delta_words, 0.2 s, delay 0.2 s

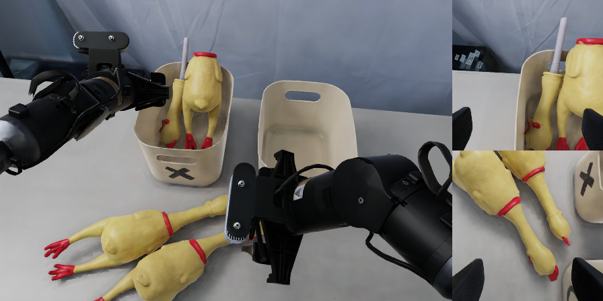R 39 456 227, -42 86 28, 10 -26 96, 74. L -164 430 489, 11 55 83, 99 -4 -11, 88. Camera 651, 0 79 61, 100 0 0

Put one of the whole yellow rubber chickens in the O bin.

R left 34 down 19 near 7 tipnear 1 ccw 10 tipright 4 open 11 L left 42 up 17 near 29 tipnear 2 tipleft 1 open 1
